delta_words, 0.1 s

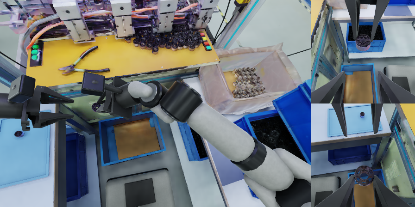R -123 394 151, -78 62 -6, -7 0 100, 25. L -205 386 139, 84 52 17, 20 0 -98, 42. Camera 652, 8 92 39, 100 -9 0

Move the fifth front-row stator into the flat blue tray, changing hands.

R left 12 down 1 near 1 ccw 1 close 5 L right 13 down 9 away 3 cw 2 close 1
